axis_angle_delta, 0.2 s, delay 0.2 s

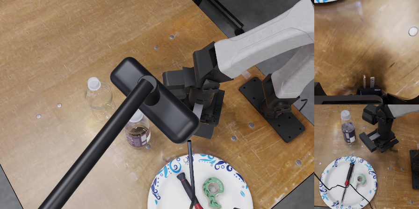R 145 -136 20, -2 0 -100, 63 -78 -1, 63. Camera 456 94 821, -23 -33 -92, -81 58 0

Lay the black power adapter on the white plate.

position: 1.8 1.8 3.2; rotation: 0.05 0.11 -0.99 2.4; gripper: 4.8
